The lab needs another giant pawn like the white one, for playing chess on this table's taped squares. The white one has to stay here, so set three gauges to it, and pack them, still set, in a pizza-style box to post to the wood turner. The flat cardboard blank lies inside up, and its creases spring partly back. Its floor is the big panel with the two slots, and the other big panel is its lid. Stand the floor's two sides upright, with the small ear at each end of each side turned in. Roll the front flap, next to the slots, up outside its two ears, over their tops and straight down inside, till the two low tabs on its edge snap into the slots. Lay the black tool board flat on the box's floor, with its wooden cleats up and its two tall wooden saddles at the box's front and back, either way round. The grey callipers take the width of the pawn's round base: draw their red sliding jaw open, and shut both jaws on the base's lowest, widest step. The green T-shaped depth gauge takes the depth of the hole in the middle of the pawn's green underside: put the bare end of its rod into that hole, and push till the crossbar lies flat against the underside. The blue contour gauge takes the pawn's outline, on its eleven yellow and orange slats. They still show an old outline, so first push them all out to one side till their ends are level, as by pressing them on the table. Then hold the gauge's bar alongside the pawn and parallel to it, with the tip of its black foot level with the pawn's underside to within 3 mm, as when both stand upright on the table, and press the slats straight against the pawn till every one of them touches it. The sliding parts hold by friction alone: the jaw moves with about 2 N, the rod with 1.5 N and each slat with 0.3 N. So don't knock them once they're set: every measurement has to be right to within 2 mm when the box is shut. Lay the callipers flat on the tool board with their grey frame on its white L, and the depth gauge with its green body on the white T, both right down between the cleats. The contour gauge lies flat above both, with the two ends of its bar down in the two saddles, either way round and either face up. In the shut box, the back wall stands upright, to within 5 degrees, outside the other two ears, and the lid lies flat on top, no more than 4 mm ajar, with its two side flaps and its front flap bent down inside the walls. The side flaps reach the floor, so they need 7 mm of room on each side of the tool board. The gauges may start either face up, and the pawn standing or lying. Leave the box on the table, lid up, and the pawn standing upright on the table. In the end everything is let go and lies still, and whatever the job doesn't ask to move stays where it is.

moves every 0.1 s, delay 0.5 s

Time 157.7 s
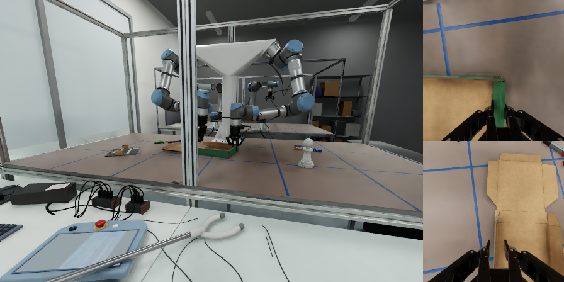C511 R481561550493599511538493592034 L542581565500600500592500462023

R501495497 L500503500
R501496497 L500504500
R501497498 L500503500
R501497498 L499502500
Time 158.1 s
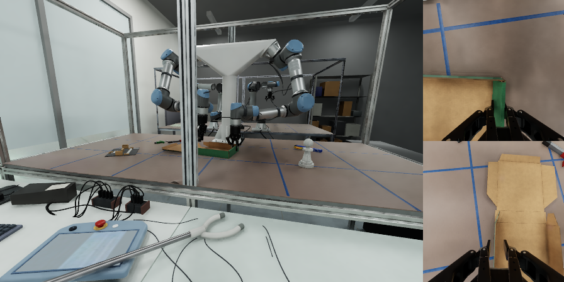C511 R481560550493599511538493592034 L542581565500600500592500462023

R501498499
hold
hold
hold
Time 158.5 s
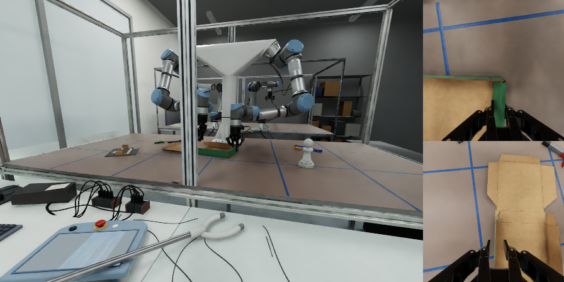C511 R481559549493599511538493592034 L542582565500600500592500462023

hold
hold
L500500500500500500477
L500500500500500500477
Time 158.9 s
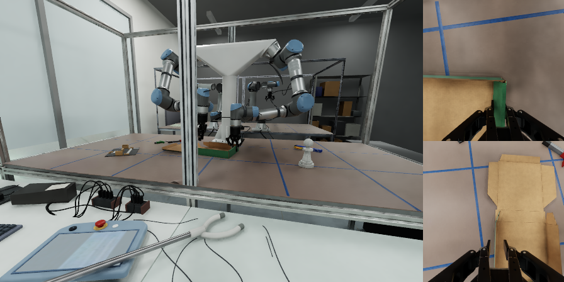C511 R482558549493599510538493592034 L542582565500600500592500462023

L500500500500500500477
hold
L501500500500500500490
L501500500500500500491
L501500500500500500491
L501500500500500500491
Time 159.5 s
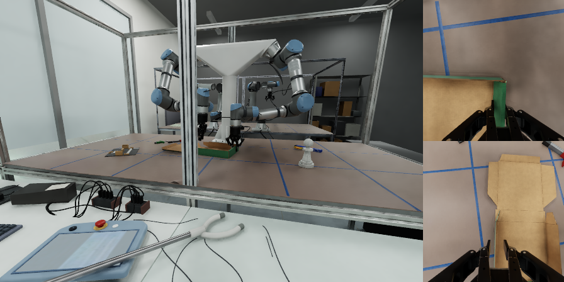C511 R482558549493599510538493592034 L542582565500600500592500462017

hold
hold
hold
hold
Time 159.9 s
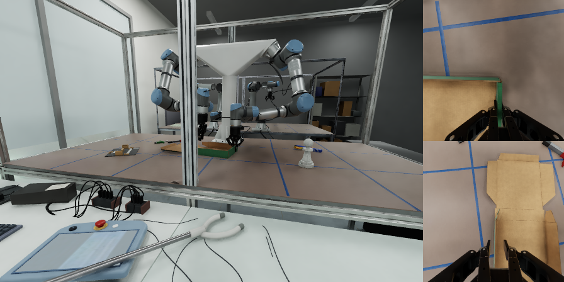C511 R482558549493599510538493592034 L542582565500600500592500462009

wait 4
L499500500500500500525
L499500500500500500525
L499500500500500500525
L499500500500500500525
L499500500500500500513
hold
hold
hold
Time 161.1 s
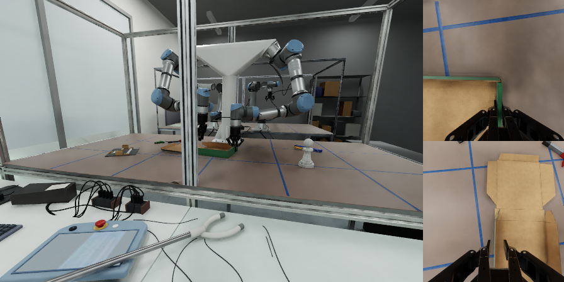C511 R482558549493599511538493592034 L542582565500600500592500462015

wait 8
L501484500
L501467500
L500451499
L501440498
L501434498
L501432498
L500447498
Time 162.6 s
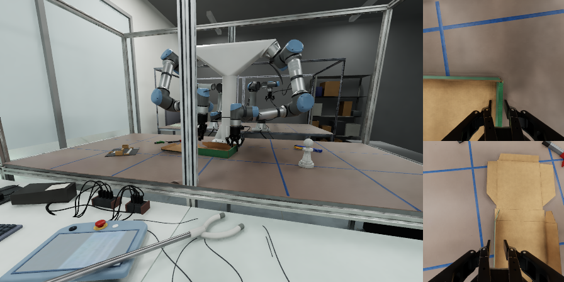C511 R482558549493599511538493592034 L542581566500600500592500462034

L500463499
L500478499
L499488499
L499494499
